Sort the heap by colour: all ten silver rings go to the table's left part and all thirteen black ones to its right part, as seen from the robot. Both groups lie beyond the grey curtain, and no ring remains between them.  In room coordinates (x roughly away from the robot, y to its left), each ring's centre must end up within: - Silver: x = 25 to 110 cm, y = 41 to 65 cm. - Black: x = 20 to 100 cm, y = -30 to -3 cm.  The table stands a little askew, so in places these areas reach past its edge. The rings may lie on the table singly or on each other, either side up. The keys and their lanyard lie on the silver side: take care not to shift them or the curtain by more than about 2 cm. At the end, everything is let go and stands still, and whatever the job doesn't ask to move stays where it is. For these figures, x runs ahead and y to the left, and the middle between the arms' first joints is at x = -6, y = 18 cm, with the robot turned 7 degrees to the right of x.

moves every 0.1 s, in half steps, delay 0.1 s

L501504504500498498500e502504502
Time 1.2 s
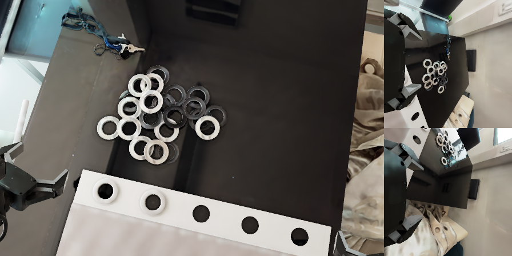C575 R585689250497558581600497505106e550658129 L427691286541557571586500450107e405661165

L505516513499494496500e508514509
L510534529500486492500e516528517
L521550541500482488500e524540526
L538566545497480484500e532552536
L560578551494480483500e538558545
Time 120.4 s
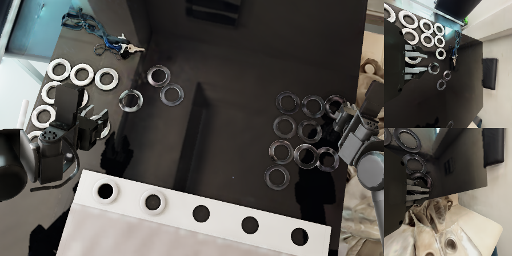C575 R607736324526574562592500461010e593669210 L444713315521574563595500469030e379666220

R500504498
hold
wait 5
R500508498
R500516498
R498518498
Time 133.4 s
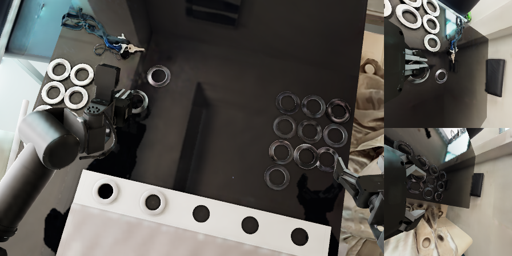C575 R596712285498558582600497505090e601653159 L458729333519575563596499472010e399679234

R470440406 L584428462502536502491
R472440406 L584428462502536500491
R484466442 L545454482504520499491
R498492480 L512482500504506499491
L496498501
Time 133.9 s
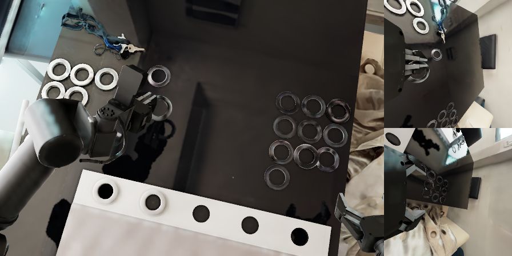C575 R590700266497558581600497505090e594641140 L475715325534574558586499449010e399677240

L496498501
L496498501
L496498501
hold
hold
hold
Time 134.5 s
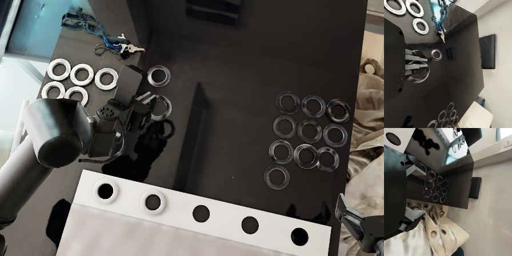C575 R590700266497558581600497505090e594641140 L475714325534574558586500449010e399677240

L510506500e507502505
L538522498495500497491e527512511
L580544494490500492491e555522517
L627556484487502488491e581528524
L661562471488506490491e598528531
L685560458491510494491e613522534
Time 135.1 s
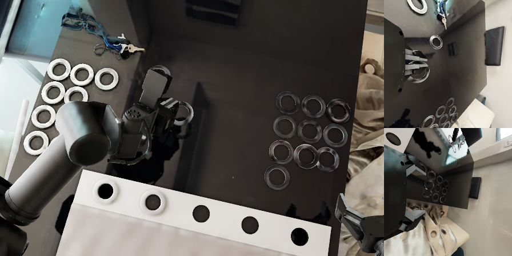C575 R590700266497558581600497505090e594641140 L492724323538576553586492449010e410681244

L697552445493514497491e622512536
L697538435498516500491e623502534
L684524433505518505491e621492530
L660512436512520508491e609484524
L630504447514518507491e592480518
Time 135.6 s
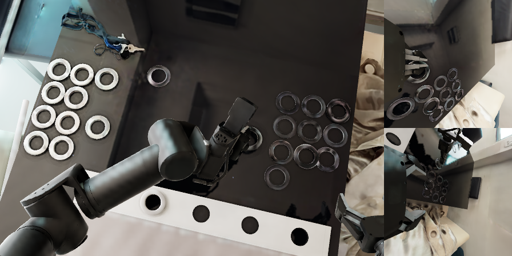C575 R590700266497558581600497505090e594641140 L538735309543576548579492440010e438683251

L596498460513514505491e568482512
L558496476509510504491e542488508
L524496489504504501491e519494502
L510494498
L506496499
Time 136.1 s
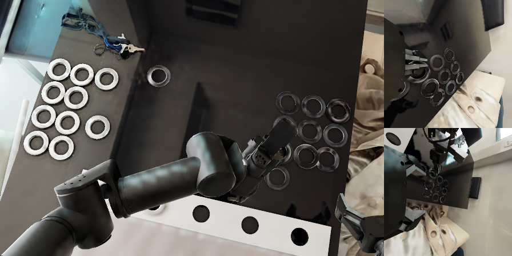C575 R590700266497558581600497505090e594641140 L554736302545574550574500433010e451680254

L506496499
L506496499
L506496499
L505496497
L504498497
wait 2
L502506500
L502516500
L500518500
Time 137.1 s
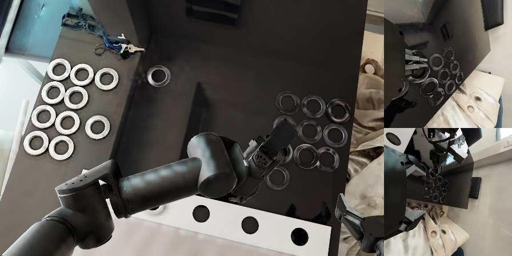C575 R590700266497558581600497505090e594641140 L555736302545574550574500433010e451679254

L498514498e497492515
L500508498500500500514e497492515
L489506508503500504509
L488508509501500504506
L487508507
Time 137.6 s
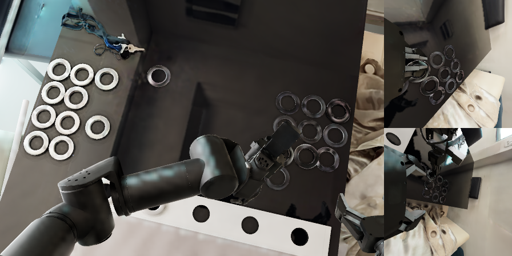C575 R590700266497558581600497505090e594641140 L557737301546574550574499433018e452678255

L489506506
L489506504
L495488503
L496470501
L481440516500490498512
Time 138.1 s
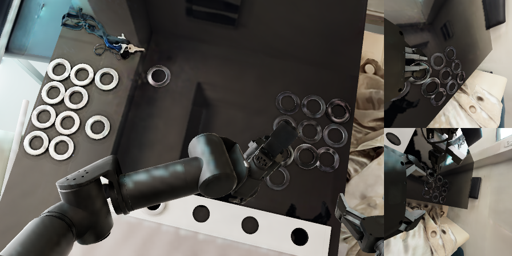C575 R590700266497558581600497505090e594641140 L555737301545575549574500432018e450678256

L461422530500480500512
L440422545502472500508e463494518
L429432550502468498500e457494519
L418434558502466500500
L422432555502466498500
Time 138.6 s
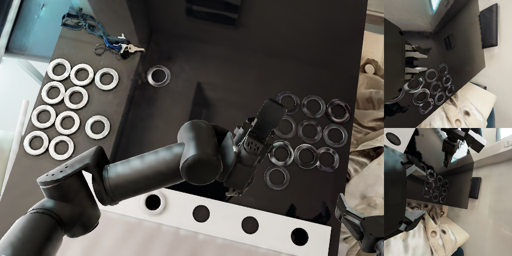C575 R590700266497558581600497505090e594641140 L542719310533575558587501451030e444678259

L454462532500480498500
L486490509500494500500
hold
hold
hold
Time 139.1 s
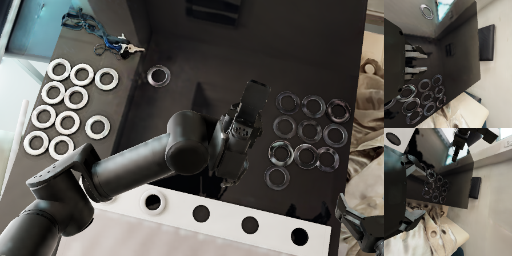C575 R590700266497558581600497505090e594641140 L534712316526574562592500461030e439678259

L475518517498494498500e485502497
L409558564496482499500e446506495
L321600613496468501500e400504490
L262610631499462504500e378496484
L262586615501466506500e388490482
L331546574503478504500e426488487
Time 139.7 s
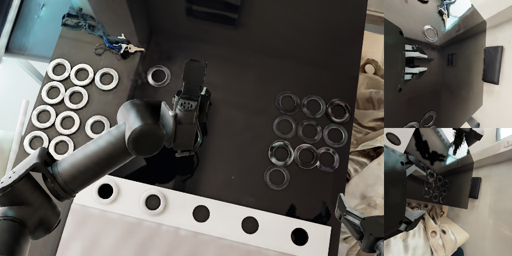C575 R590700266497558581600497505090e594641140 L498730338514575565598499481030e423678257

L426516530502490502500e468494492
L485504505
hold
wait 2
L501516526
L505530552
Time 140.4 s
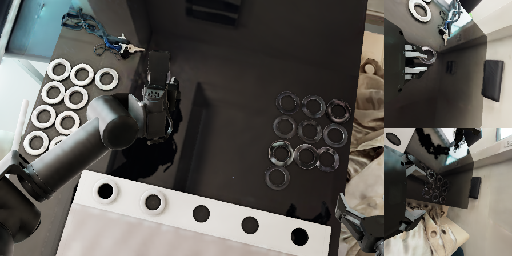C575 R590700266497558581600497505090e594641140 L483735345508574566599500488030e415677256

L510520547
L512512526
L509518514
L509512506500502498470
L508502500500502498470
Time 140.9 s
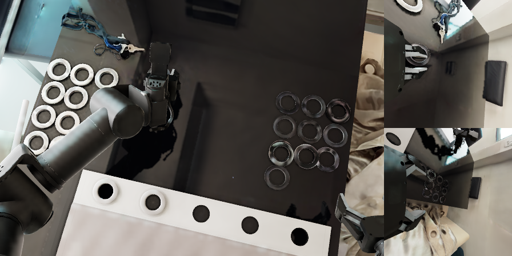C575 R590700266497558581600497505090e594641140 L483740353508574567599500488024e420676260

L505502497500500500483
L504502497500500500491
L505502497498500500491
L505502497498500500491
L505486497
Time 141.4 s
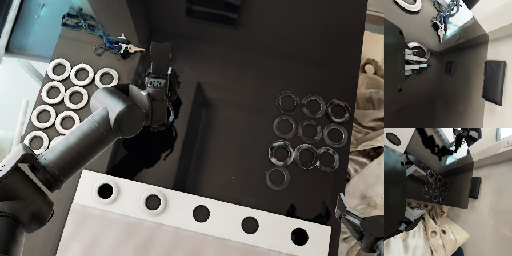C575 R590700266497558581600497505090e594641140 L484740353508574567599500488010e420675260

L504470497
L520438490502510500491
L528418480502518500491
L550414467504526499491
L563420458504532499491
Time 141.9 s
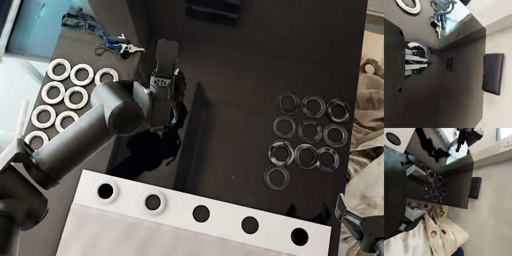C575 R590700266497558581600497505090e594641140 L490729348515575564598500478010e418674261

L569426451502536500491
L568426451502534500491
L538452476504520499491
L508480498504504501491
L495498505
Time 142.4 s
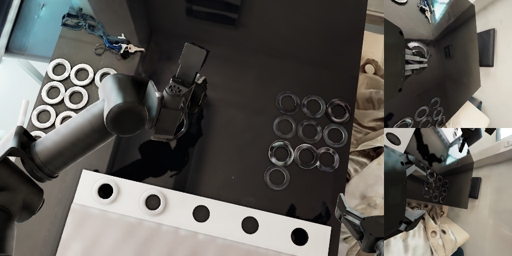C575 R590700266497558581600497505090e594641140 L505715337531574559589499455010e417671264

L495496505
L497496505
L497496505
L497496505
L496498503
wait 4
L528514486498506498491e515504501
L604548442496522499491e557516500
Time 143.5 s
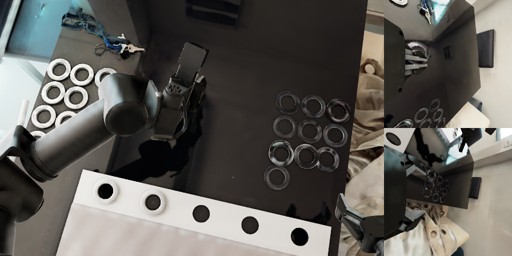C575 R590700266497558581600497505090e594641140 L505715337530574560589500455010e420671264

L697580377493542497491e611526495
L750586318493558497491e644526486
L742570299498562498491e649514477
L699544316504556499491e628502476
L625522374504538501491e584496483
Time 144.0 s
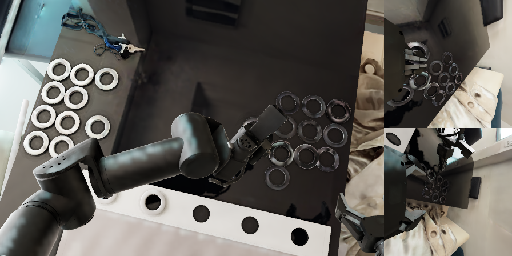C575 R590700266497558581600497505090e594641140 L553732302552575541564498423010e443675262

L552506446502516502491e537496492
L514500489
L505498497
L507498494
L507498494
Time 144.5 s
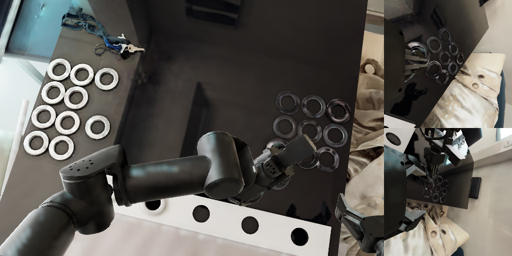C575 R590700266497558581600497505090e594641140 L563734292556574537555500416010e453675260

L507498494
L507496494
L504498497
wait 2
L502506500
L502514500
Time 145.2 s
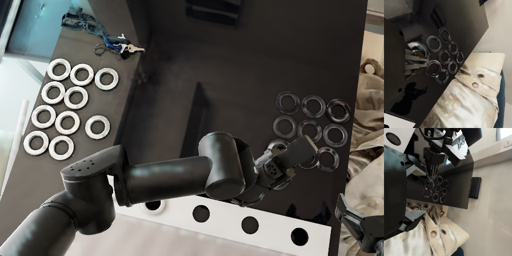C575 R590700266497558581600497505090e594641140 L564734291556574537554500416010e453675260

L500516498
L500514498
L499510496498500500514
L499506496500500500509e497496507
L501502496500500500506e498494509
